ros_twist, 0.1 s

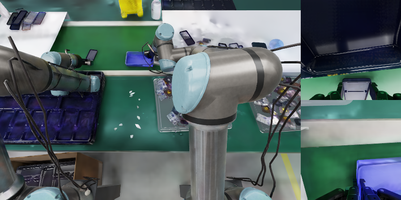R 741 -15 21, 34 16 -93, 0 99 17, 7. L 726 385 17, 64 -13 -76, 19 98 -1, 52. Camera 79 1 763, 46 0 -89, 0 -100 0

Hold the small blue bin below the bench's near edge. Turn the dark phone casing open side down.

right_twist: {linear: {x: -0.025, y: 0.006, z: 0.123}, angular: {x: 0.00, y: 0.00, z: 0.00}}
right_gripper: {position: 0.000}
left_twist: {linear: {x: 0.000, y: -0.004, z: 0.130}, angular: {x: -0.08, y: 0.08, z: 0.11}}
left_gripper: {position: 0.038}
